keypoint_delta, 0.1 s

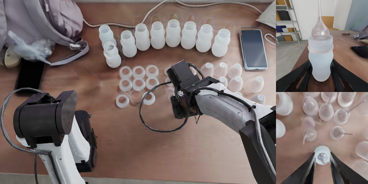R 75 817 314, -4 97 24, 98 0 19, 37. L -397 789 214, -99 10 10, 10 -1 99, 45. Camera 839, -9 91 42, 100 10 0

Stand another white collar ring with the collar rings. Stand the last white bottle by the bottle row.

R500500500537500507464501492 L500497501495501456504501545
